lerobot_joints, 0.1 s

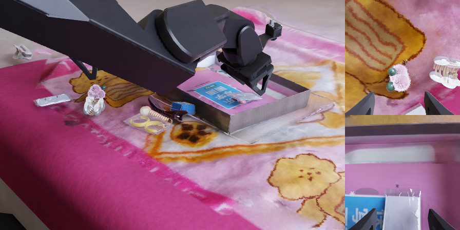R joints -57 -4 51 -36 -51 -28 48, 663 -21 49, 49 12 -86, 3 -99 -12, 52. L joints 61 -49 -89 108 71 21 -64, 391 196 77, 14 -12 -98, -64 -76 1, 51. Camera -71 -758 491, 51 73 -45, 82 -58 0
{"right_j1.pos": -56.9, "right_j2.pos": -3.6, "right_j3.pos": 51.4, "right_j4.pos": -35.7, "right_j5.pos": -51.4, "right_j6.pos": -27.8, "right_j7.pos": 48.5, "right_grip.pos": 52, "left_j1.pos": 60.7, "left_j2.pos": -49.2, "left_j3.pos": -89.2, "left_j4.pos": 108.2, "left_j5.pos": 70.6, "left_j6.pos": 21.3, "left_j7.pos": -64.4, "left_grip.pos": 51}

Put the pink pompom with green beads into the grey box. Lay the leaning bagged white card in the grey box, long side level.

{"right_j1.pos": -56.4, "right_j2.pos": -1.6, "right_j3.pos": 52.1, "right_j4.pos": -44.8, "right_j5.pos": -50.4, "right_j6.pos": -32.1, "right_j7.pos": 53.8, "right_grip.pos": 44, "left_j1.pos": 60.7, "left_j2.pos": -49.2, "left_j3.pos": -89.2, "left_j4.pos": 108.2, "left_j5.pos": 70.6, "left_j6.pos": 21.3, "left_j7.pos": -64.4, "left_grip.pos": 52}
